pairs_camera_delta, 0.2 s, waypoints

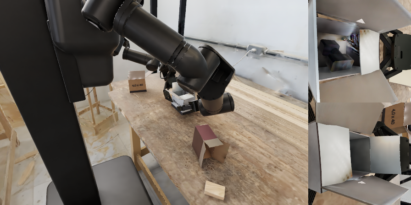R 175 23 1032, -35 7 94, 91 -21 35, 84. L 159 5 1063, 32 91 -27, -91 21 -36, 94. Camera 576, 0 -86 -51

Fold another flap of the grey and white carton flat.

R: position x=+2 y=-2 z=-1 rotation rx=+0.3 ry=+0.0 rz=+0.2 grip=-12 | L: position x=+0 y=+0 z=+0 rotation rx=+0.0 ry=-0.6 rz=-0.2 grip=+1
